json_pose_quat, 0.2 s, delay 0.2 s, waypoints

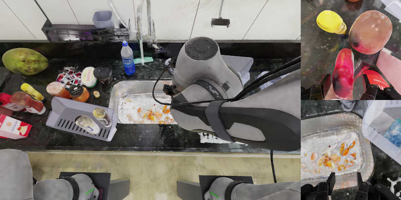R 390 -113 309, 21 -3 -98, -17 -99 -1, 44. L 373 714 302, -2 0 -100, -88 -47 1, 62. Camera 74 -3 863, 47 2 -88, 2 -100 -1
{"right": {"position": [0.390, -0.113, 0.309], "rotation": [0.006, 0.991, -0.086, 0.106], "gripper": 0.044}, "left": {"position": [0.373, 0.714, 0.302], "rotation": [0.002, 0.856, -0.516, -0.008], "gripper": 0.062}}

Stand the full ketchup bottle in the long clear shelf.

{"right": {"rotation": [0.007, 0.991, -0.084, 0.103]}, "left": {"position": [0.378, 0.713, 0.296], "rotation": [0.002, 0.858, -0.514, 0.001], "gripper": 0.061}}
